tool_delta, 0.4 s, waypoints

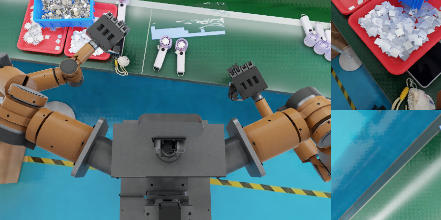R 364 1325 483, -1 96 27, -12 26 -96, 37, tips -96 -78 145, -95 -113 149, -71 -131 147, -37 -90 43, -19 -109 35. L -221 1243 649, -8 99 7, 8 -7 99, 63, tips -95 71 152, -112 136 153, -88 155 151, -37 90 42, -19 109 35. Camera 1358, 1 97 23, 100 -1 0

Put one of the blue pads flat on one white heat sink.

R501509496507500500499t500501501i500500500m500500500r500500500l500500500 L500500500500500500499t501501499i500500500m500500500r500500500l500500500
